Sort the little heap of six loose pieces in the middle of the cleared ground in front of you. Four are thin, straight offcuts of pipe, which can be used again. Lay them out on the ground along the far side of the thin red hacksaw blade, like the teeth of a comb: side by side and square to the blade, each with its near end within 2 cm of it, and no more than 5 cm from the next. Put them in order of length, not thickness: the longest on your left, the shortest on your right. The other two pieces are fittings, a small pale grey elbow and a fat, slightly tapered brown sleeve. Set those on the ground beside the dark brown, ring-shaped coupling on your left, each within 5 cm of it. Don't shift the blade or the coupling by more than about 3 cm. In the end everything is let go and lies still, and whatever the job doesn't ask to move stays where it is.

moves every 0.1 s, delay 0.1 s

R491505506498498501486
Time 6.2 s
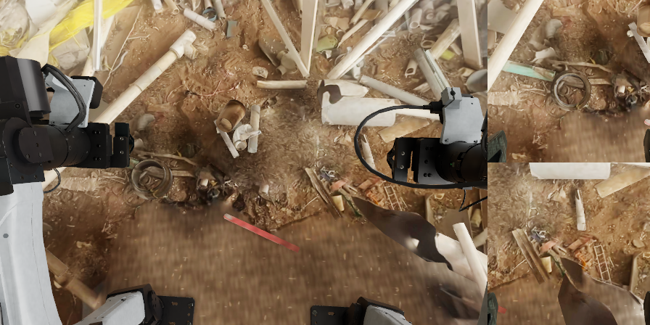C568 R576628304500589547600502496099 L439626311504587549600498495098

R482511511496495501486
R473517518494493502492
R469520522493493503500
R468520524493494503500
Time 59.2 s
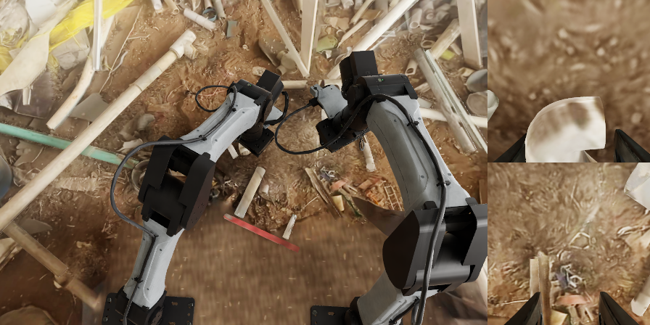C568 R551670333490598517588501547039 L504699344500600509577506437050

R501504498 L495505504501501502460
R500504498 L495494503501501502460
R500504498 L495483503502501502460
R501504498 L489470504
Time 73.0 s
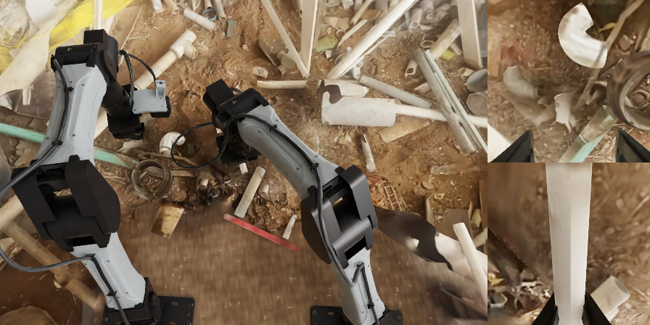C568 R500686326499600505598500520016 L438671343507599507524505403056

R513483471501526504490 L535507509500500500491
R510483477502524504490 L543508511
R508483482502522504490 L543508512
R505485488502516504490 L530504511501496500500
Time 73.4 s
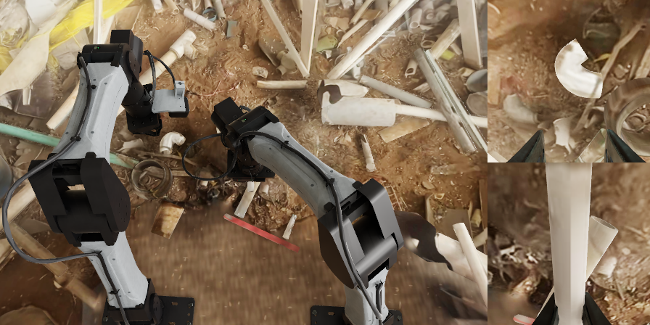C568 R506686315501600502600499496016 L449674345508600506521504402044

R506487487502515504490 L529502513501496500500
R507489484502516503490 L532500515502496500500
R509490479501517503490 L538501515502496500500
R505488485502514503490 L531501509501497500500
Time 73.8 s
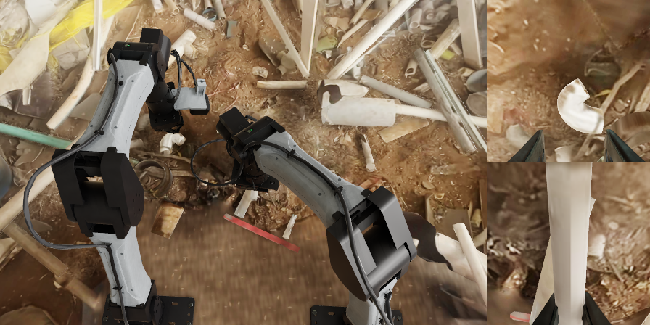C568 R509687309502600500598498480016 L460676348507600505521504402044

R505491487502514503490 L532502509501497500500
R505496487502515503490 L532502511501496500500
R507500483501516502490 L537503513501496500500
R504497488501513503490 L531503509500497501500
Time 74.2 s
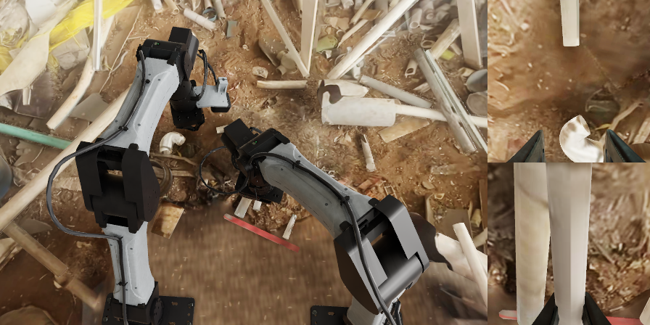C568 R512689304503600499594497467016 L471678351507600506521504402044

R501499494502510503490 L532506506499497501500
R499502499503507504490 L529508506499496501500
R499504499503505504490 L530510508500496500500
R498502499503503503490 L525509506500497500500
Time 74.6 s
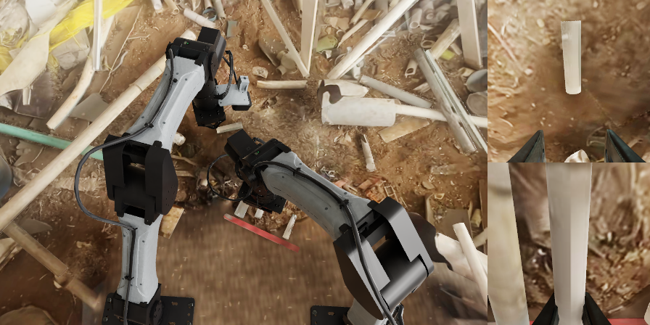C568 R513694300504600497591495458016 L482682354507600506521504402044

R497500502503502503490 L518510504
R496499503503501503490 L511510505
R497499502503501503490 L507510505501497500500
R498500501502501502490 L506511506
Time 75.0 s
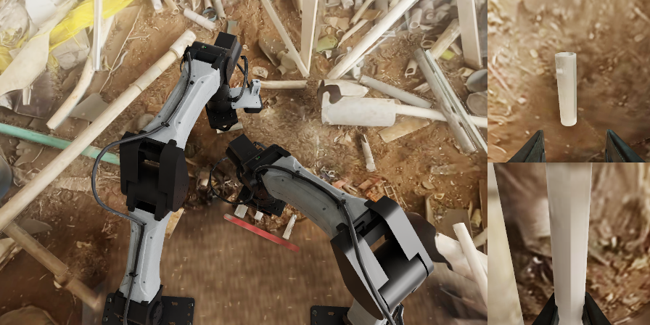C568 R513696300503600499590497457016 L488686354507600504522503402044

R499499501 L506511504
R498498501 L506510503
R499499501 L505510502
R500500500 L503511501
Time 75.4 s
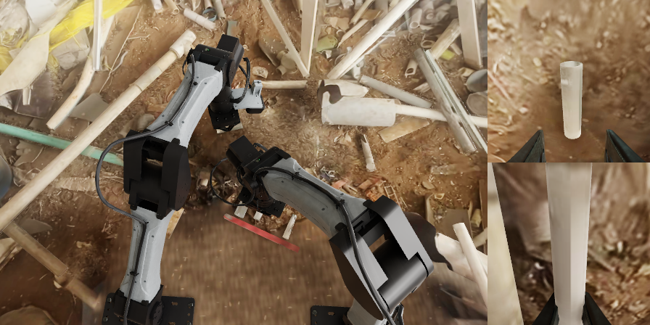C568 R513698300502600500590498456016 L489688356507600505523504403044

R500501499 L502513501
L502510501
L502507502
R500498500 L502504501
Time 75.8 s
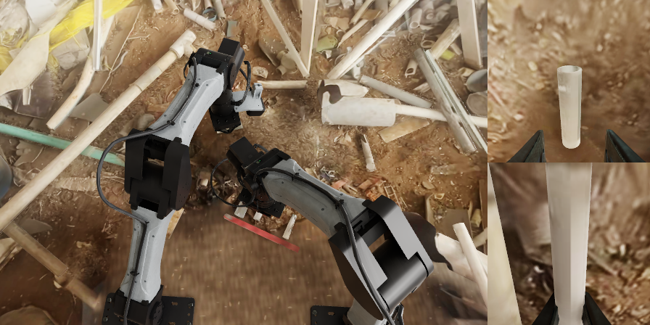C568 R513698300501600500590499456016 L489691355507600505523503403044

R500498499 L501503500
R500498499 L501503499
R500498499 L501503499
R500498499 L501502499
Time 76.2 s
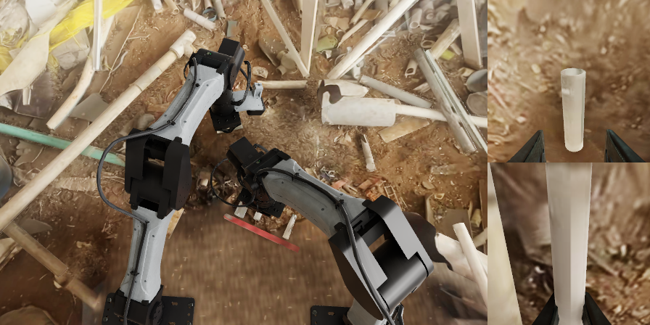C568 R513698300501600500590499456016 L490691356507600505523504403044

R500498499 L501502500
R500498499 L501502500
R500498499 L501502500
R500498499 L501502500
R501498499 L501502500
R501498499 L501502499
R501498500 L501502499
R500498500 L501502499
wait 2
R500498500
R500498500
R500498501
R500498501
R500498501
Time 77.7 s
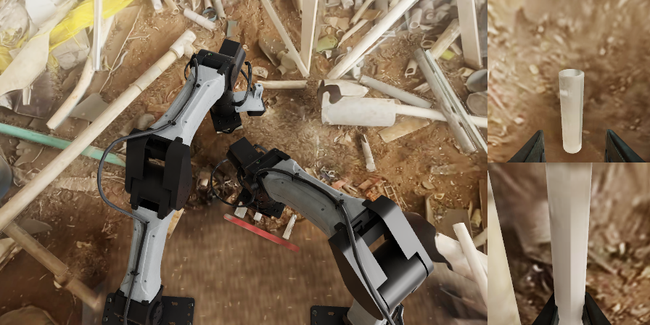C568 R513698300501600500590499456016 L490692356507600505524504403044

R500498501
R500498501
R500498501
R500498501
R500498501500499501516 L501507501
R500498501500499501516 L502514503502501500500
R500497501501500501514 L502516503
R500496501 L502515504
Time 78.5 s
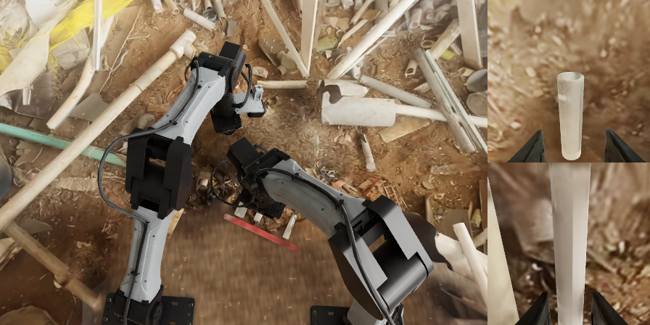C568 R513698300501600499590499456030 L490695355506600505524503403044

R500484502 L503508506503500499500
R500473502 L503507506503500498500
R503459503 L502506505
R507450504 L502504504
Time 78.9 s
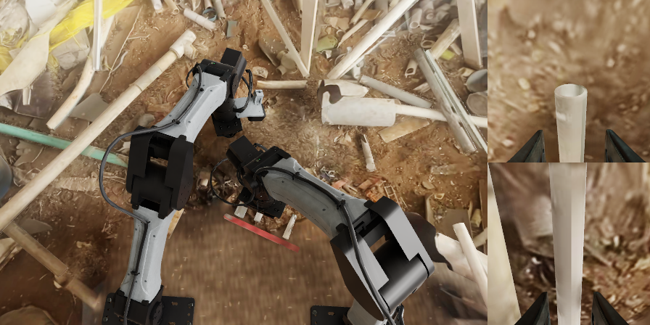C568 R513695300501600499590498456030 L490699356506600506524505403044

R513448501 L502502504
R526458500 L501502503
R538468501 L502502503
R545474501498499498500 L502501503
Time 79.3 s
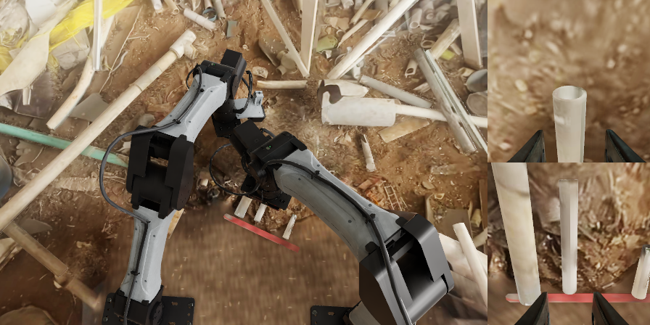C568 R516681302499600502589501455030 L490699356506600506524504403044

R532482501498497499500 L502502503
R531485501499496499500 L501502503502500499460
R534486503500496500500 L501501503502500499460
R541484505501496501500 L501501503502500499478
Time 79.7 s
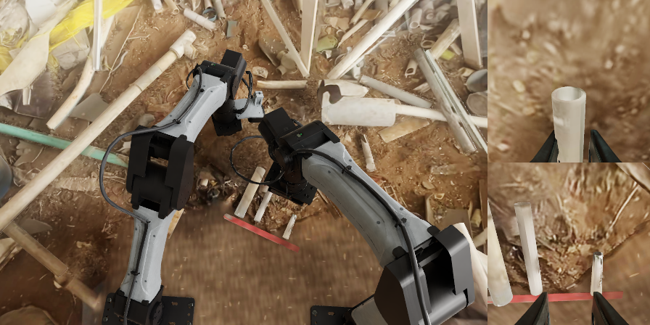C568 R527677302501600499589498454030 L490699356507600506524504403020

R533487504502497501500 L501501503502500499484
R532489502501496500500 L501501503502500499484
R534491501500495500500 L501501503502500499484
R542491502500496500500 L501500503
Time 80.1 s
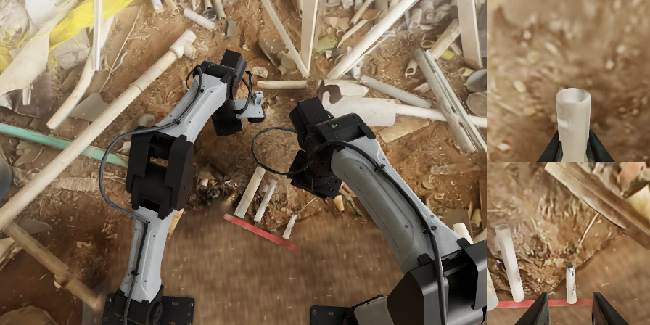C568 R538673304500600500589500454030 L490699356507600506524505403017

R534492502500497500500 L501500503
R532490501501496500500 L501494503
R534490502500495500500 L501487503
R541487504501495500500 L501480503
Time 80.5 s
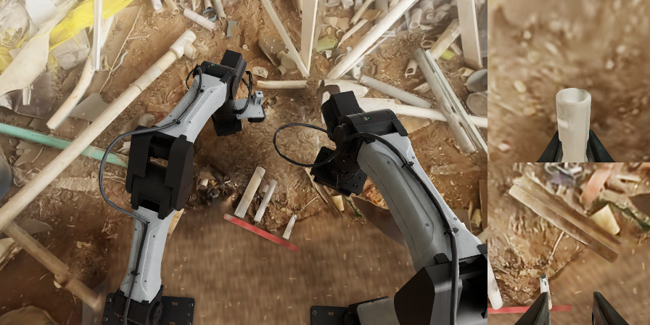C568 R549671305500600499589499454030 L490699356507600506524505403017

R533487505502497500500 L501480504
R530487505502495500500 L504468499
R531487505502495500500 L506458492501499499490
R531487505502495500500 L508453489501498499490
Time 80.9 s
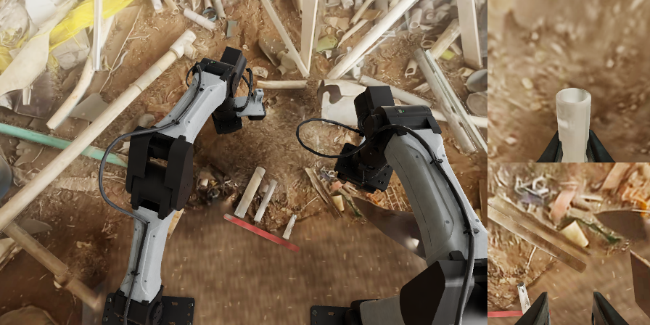C568 R561669306500600498589499454030 L491697356507600506524504403017

R527490504502497500500 L513451480503493499490
R518494503501496500500 L516454471503488498490
R513496503500496500500 L516459466503485498490
R509497503500497500500 L518467465503483498490
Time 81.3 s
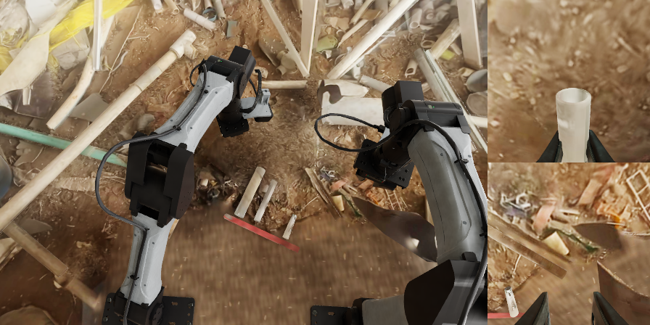C568 R568666307500600500589500454030 L495689348506600505529503404017

R506499503 L517476465503480498490
R503501502 L516481468503480497490
R503501502 L518481470504479497490
R503501503 L519480471505478496490
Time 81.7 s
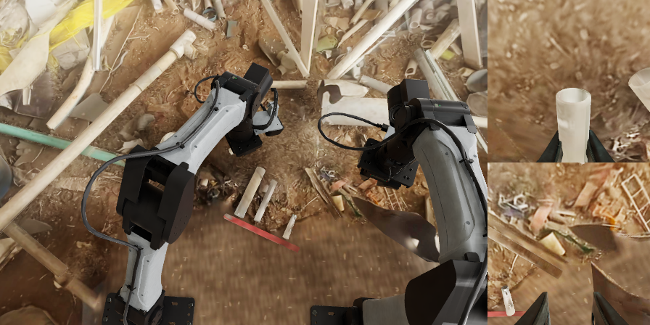C568 R570665307500600500590500456030 L500687334503600502544500410017

R503500503 L519480473505479496490
R502500503 L519481471505479496490
R502500502 L520482470505478496490
R502500502 L518483471505479496490
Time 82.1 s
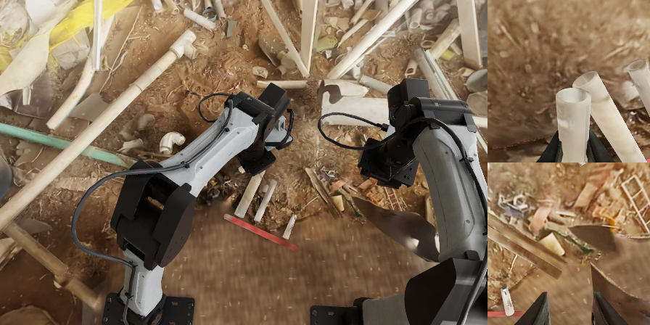C568 R570665307500600500590500456030 L506686323503600503559500419017

R502500502 L519484470505478496490
R502501502 L519485470504478496490
R502500502 L518485472504478497490
R502500502 L518489471504478496490
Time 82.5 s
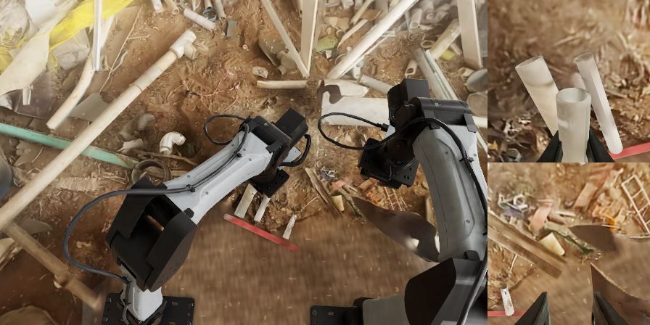C568 R570665307500600500590500456030 L512686310502600503572500431017

R502500502 L518493470504477496490
R502500502 L516494471504478496490
R502501502 L514500478504481496490
R502501502 L511505486505483496490
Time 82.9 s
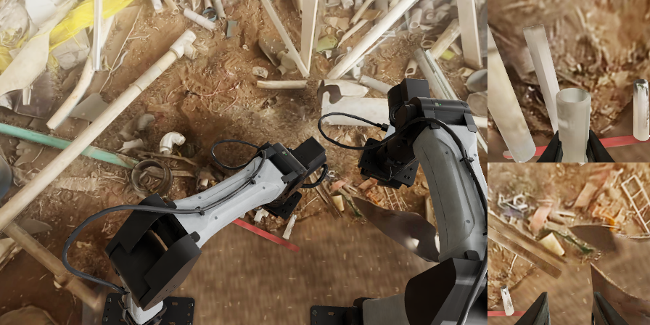C568 R570665307500600500590500456030 L517688298501600503583501444017

R501501502 L509508492505486496490
R501500502 L508503498505489496490
R501500502 L508501503505493496490
R501500502 L505501506505495497490
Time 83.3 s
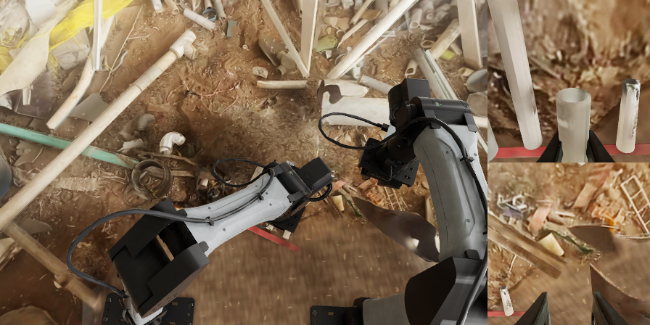C568 R570665307500600499590500456030 L519693293502600504589500454017

L502504506504497498490
L501505505504498499490
L502505505503499499490
L502503505503500499490
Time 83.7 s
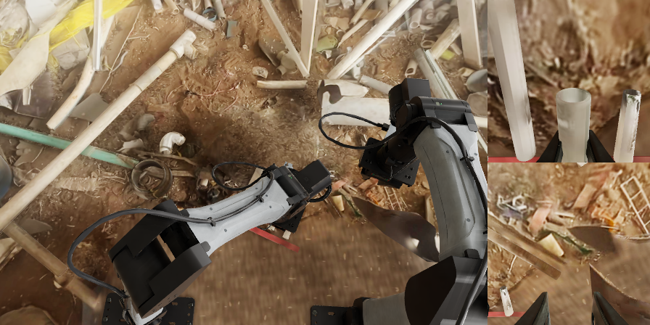C568 R570665307500600499590500456030 L520696293503600506590500457017

L501504504
L500505504
L500504503
L500502504
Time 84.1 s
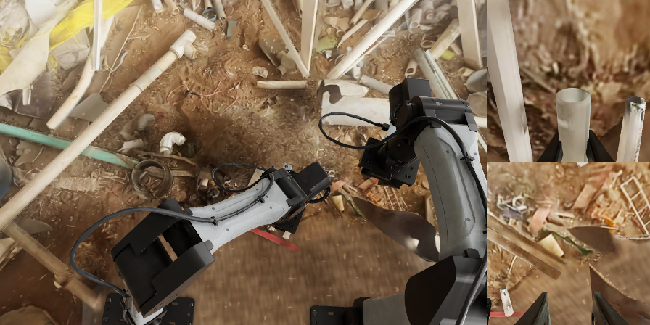C568 R570665308500600499590500456030 L520698293504600506590499457017

L501499504
L501497504
L500497503
L500497503
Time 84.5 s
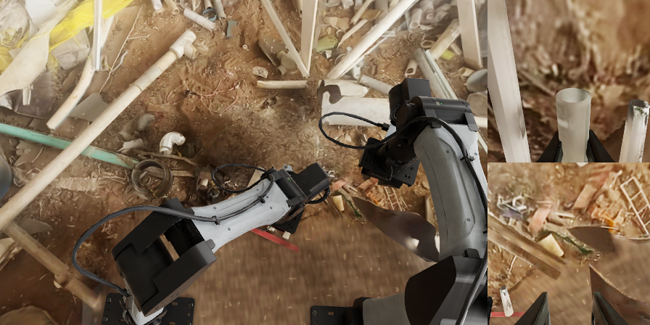C568 R570665308500600499590500456030 L520699293504600506590499457017

L500497503
L500497503
L500497503
L500497503
L500497503
L500497502
L501497502
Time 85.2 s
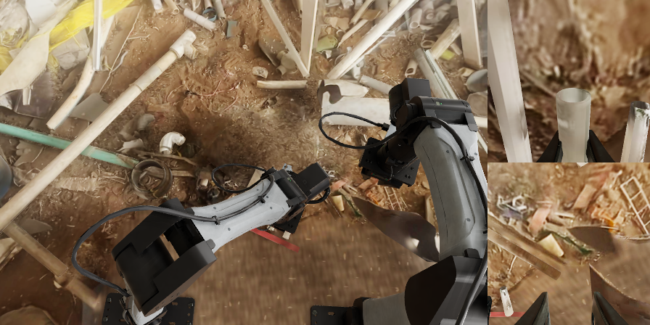C568 R570665308500600499590500456030 L520699294503600507591500458017

L501498502
L501498501
L501498501
L501497501
L501497501
L501498501
L501498501
L501498501
L501498501
L501498501
L501498501
L501498501
L501498501
L501498501500500499516
L501498501500500499516
L501498501500500499514
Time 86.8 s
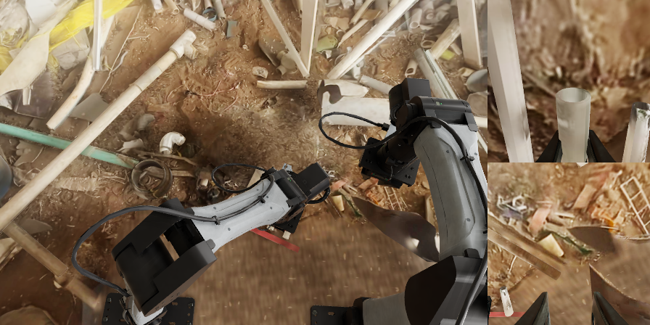C568 R570665308500600499590500456030 L519699294503600507591500458024

L501498501
L501498501
L501498500
L501497500
L501496500
L501484500
L502473500
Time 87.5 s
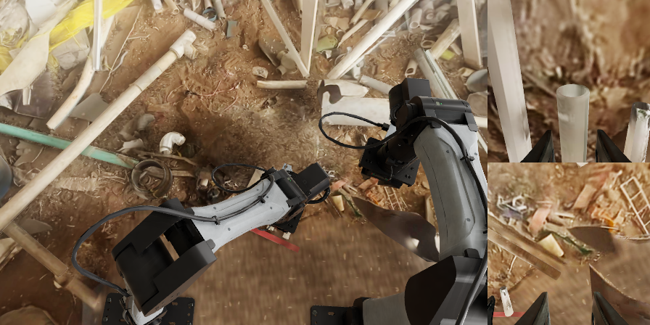C568 R570665308500600499590500456030 L519699294503600507591501458031

L496452502
L489437502
L474443501
L460458502
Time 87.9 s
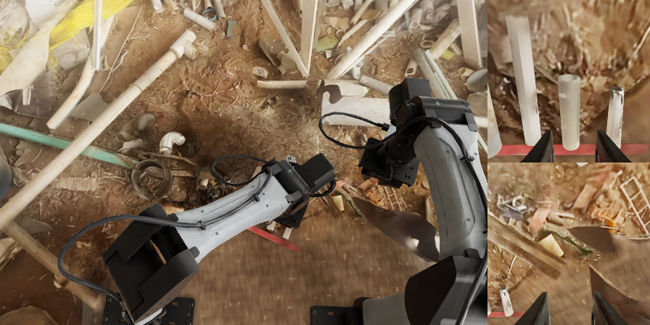C568 R570665308500600499590500456030 L520686296506599510590499457031

L450474500497500504500
L448486499496501504500
L448492498496502504500
L449493499497503502500
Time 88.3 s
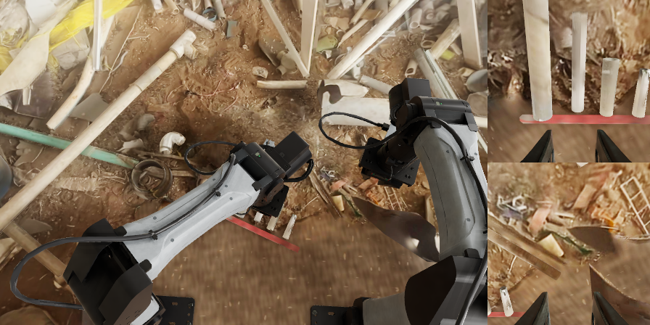C568 R570665308500600499590500456030 L507676299505599511591500459031

L466495497497503501500
L468494498498504500500
L466495499498504500500
L456495500498503500500
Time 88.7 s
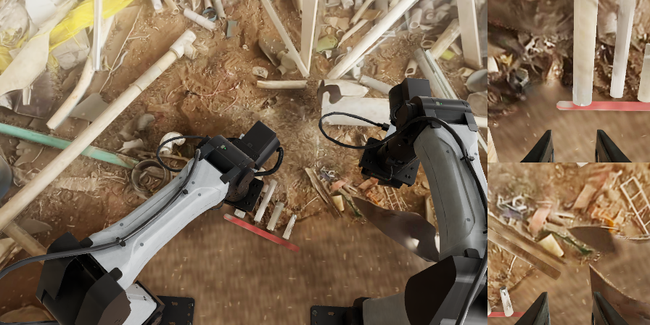C568 R570665308500600499590500456030 L495674301504599510591501459031

L466495499498502500500
L469494498498503500500
L467495498497504500500
L458495499497503500500
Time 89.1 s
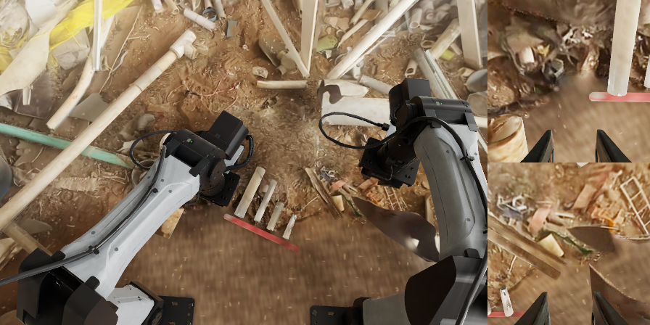C568 R570665308500600499590500456030 L484672303504599510591501459031

L467496497498503500500
L470495496498504499500
L468495497497505499500
L459495499497504499500
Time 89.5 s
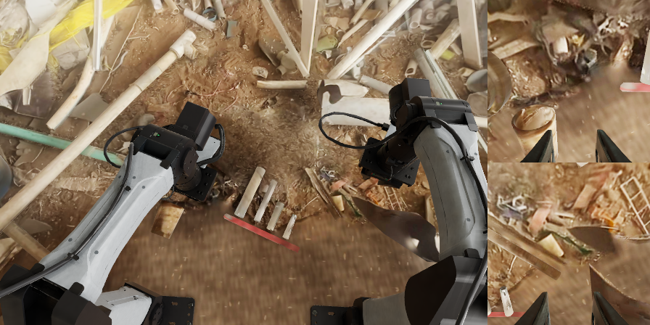C568 R570665308500600499590500456030 L471670305503599510592501460031

L470496498498503499500
L473494498499505499500
L471492499499505498500
L462491501499504498500
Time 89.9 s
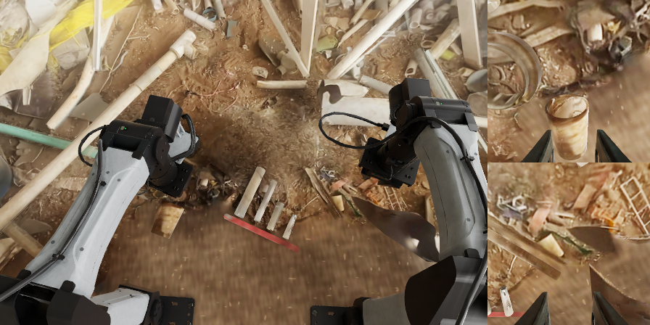C568 R570665308500600499590500456030 L460670306502600509592502460031

L472491501500503498500
L475490503500505497500
L473490504500505497500
L466489505500504497500
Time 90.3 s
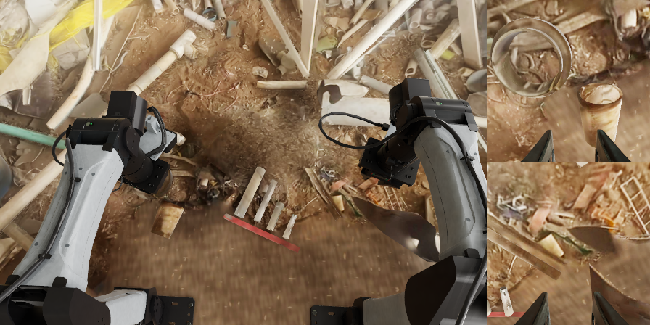C568 R570665308500600499590500456030 L449667307502600509592502460031

L474493503499504498500
L481496502498505497500
L485497502498505497500
L484496502499503497500
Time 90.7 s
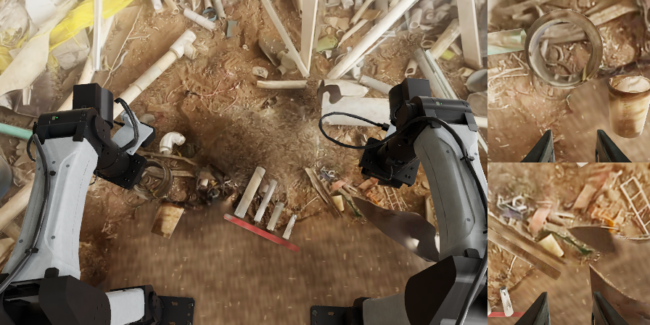C568 R570665308500600499590500456030 L439665309502600509591502459031

L486496502500502497500
L490496501500502497500
L493497502499502496500
L497498502499502496500
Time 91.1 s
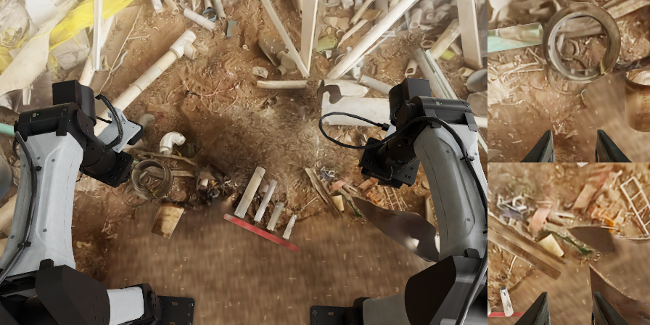C568 R570665308500600499590500456030 L433664310501600509591502459031

L497499502499502496500
L497498501500501497500
L495497501500501497500
L495497501500501497500
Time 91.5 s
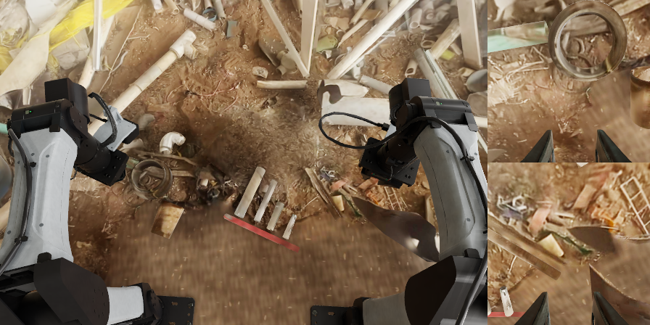C568 R570665308500600499590500456030 L431664310502600508591502458031

L497498501500501497500
L500499501499501496500
L502499501499501496500
L503499501500500496500
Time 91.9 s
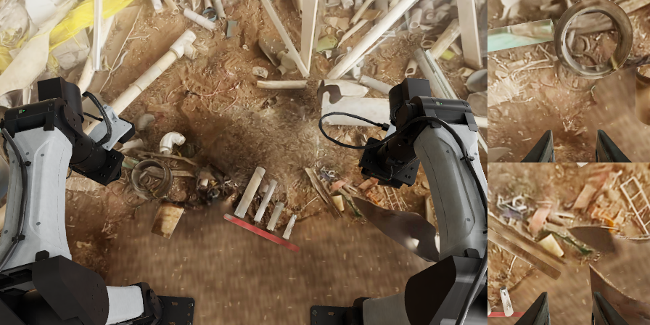C568 R570665308500600499590500456030 L429664311502600508590502457031

L503500500500500497500
L503500500500500497500
L503499500500500497500
L503499500500500497500
L503499500500500497500
L503499500500500497500
L503499500500500497500
L503500500
hold
